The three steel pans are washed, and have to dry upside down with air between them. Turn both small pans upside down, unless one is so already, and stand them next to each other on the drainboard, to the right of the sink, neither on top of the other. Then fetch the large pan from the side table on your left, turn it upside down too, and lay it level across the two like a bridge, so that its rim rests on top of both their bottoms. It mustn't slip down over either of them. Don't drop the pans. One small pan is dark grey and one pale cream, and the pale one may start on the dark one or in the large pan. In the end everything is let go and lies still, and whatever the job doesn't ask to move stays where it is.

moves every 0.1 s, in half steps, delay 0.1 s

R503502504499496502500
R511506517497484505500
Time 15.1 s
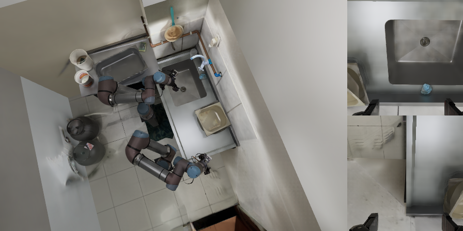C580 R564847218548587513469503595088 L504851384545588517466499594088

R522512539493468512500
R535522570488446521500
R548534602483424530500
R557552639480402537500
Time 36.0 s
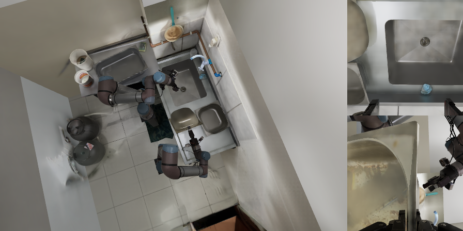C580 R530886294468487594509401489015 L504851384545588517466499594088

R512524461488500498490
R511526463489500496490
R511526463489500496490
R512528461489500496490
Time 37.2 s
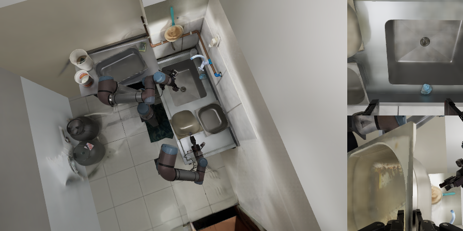C580 R534897280467502594504400504019 L504851384545588517466499594088

R513532464492500498490
R513532464492500498490
R512530466494500499490
R512530466494500499490
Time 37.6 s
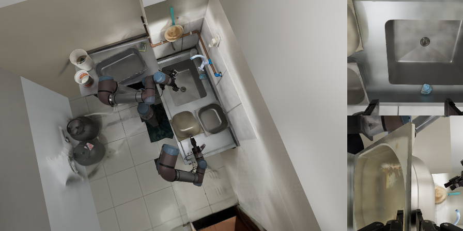C580 R535900276467505594503400507020 L504851384545588517466499594088

R512532466494500499490
R512534466494502499490
R510534465494502499490
R510534465494502499490
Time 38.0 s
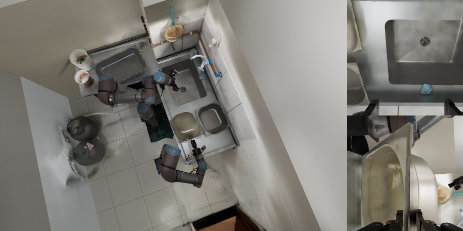C580 R537904272466508594502400509021 L504851384545588517466499594088

R511534463495500497490
R511534463495500497490
R512534466495500497490
R511534467494500499490
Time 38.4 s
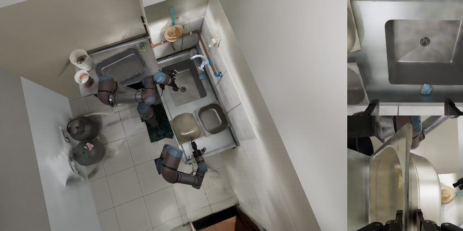C580 R538908267466511594501401512022 L504851384545588517466499594088

R510536469494500499490
R509538471494502499490
R509540471494502499490
R509540471494502499490
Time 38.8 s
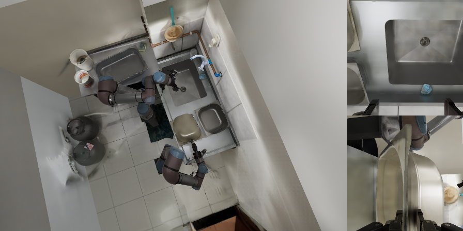C580 R539912264466513593500401514022 L504851384545588517466499594088

R509542471494500499490
R508542473494500499490
R506544476494500499490
R505546478494500499490
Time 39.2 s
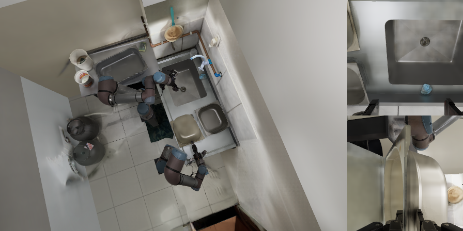C580 R540917260466516593500401517021 L504851384545588517466499594088

R506546481494500499490
R504538484
R504538484494502499483
R503540486494502499489
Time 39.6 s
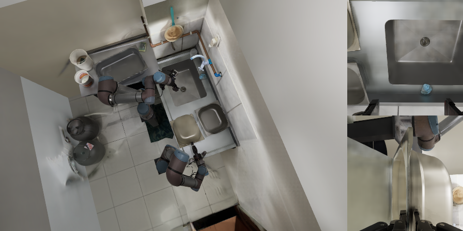C580 R540922258466519592499402519010 L504851384545588517466499594088

R504542484494502499493
R504546484492502498495
R504546484492500498495
R503544486492500498500
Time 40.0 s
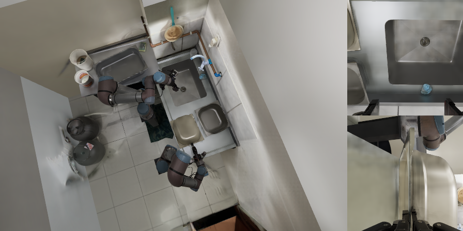C580 R541927256467521592498402522005 L504851384545588517466499594088

R503544486490500497496
R502546488489500496497
R502546488489500496497
R502548488487500495497
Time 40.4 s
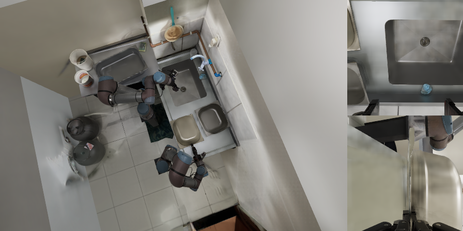C580 R541933254467526591496403526004 L504851384545588517466499594088

R502548488487500495497
R503538490489502496497
R503538490484500496497
R502540492482500495496
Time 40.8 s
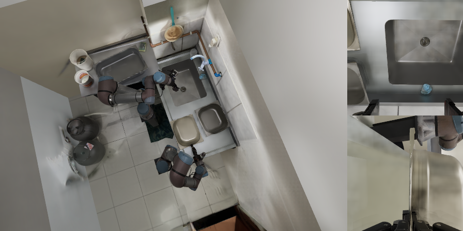C580 R541938253467531589494405531005 L504851384545588517466499594088

R502544492479500493496
R501538494481500494495
R501536494479500493514
R501534494477500492500
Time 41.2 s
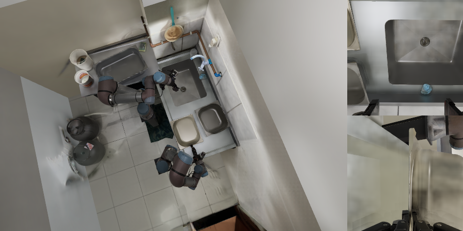C580 R541943252468539586492408538006 L504851384545588517466499594088

R502524492481500494510
R504514489484500496510
R505496482490500497506
R509480475494500499500
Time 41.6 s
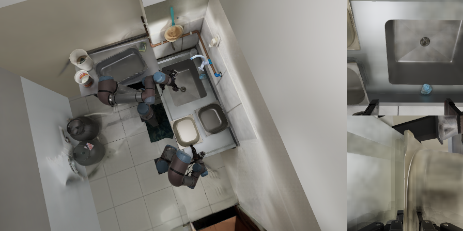C580 R542946250468547582489412546017 L504851384545588517466499594088

R511452467497502498514
R516430459498502499514
R516398459497502498525
R515374460497502498523
